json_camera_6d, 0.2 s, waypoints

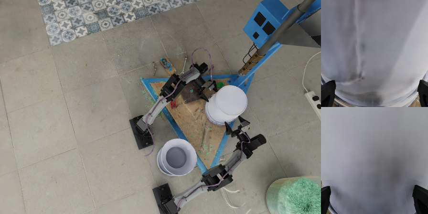R 445 84 1177, -40 -84 38, 92 -38 11, 89. L 333 -74 1245, 67 74 6, -71 66 -23, 88. Camera 1262, 0 -27 -96
{"right": {"position": [0.445, 0.084, 1.177], "rotation": [-0.052, -0.389, -0.920, 0.917, -0.383, 0.110], "gripper": 0.089}, "left": {"position": [0.333, -0.074, 1.245], "rotation": [0.210, -0.110, -0.971, -0.713, 0.663, -0.229], "gripper": 0.088}}

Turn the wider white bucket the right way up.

{"right": {"position": [0.431, 0.077, 1.183], "rotation": [-0.032, -0.399, -0.916, 0.913, -0.385, 0.136], "gripper": 0.089}, "left": {"position": [0.339, -0.064, 1.222], "rotation": [0.172, -0.125, -0.977, -0.725, 0.655, -0.212], "gripper": 0.088}}
